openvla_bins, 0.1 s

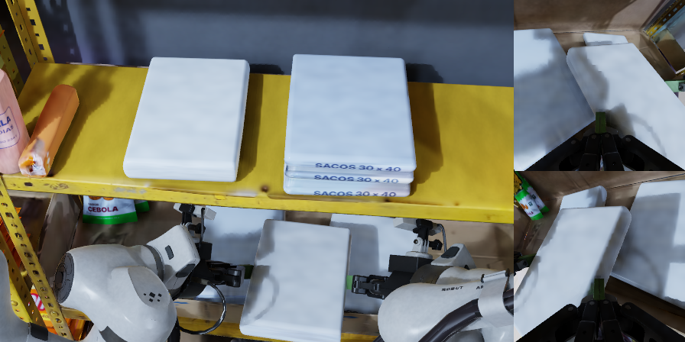R 161 186 1109, -53 4 85, 84 18 51, 0. L -19 172 1137, 71 8 70, 70 6 -71, 0. Camera 1078, -1 -67 -74

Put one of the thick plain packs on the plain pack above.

114 137 118 119 126 128 1 114 137 117 120 125 129 1
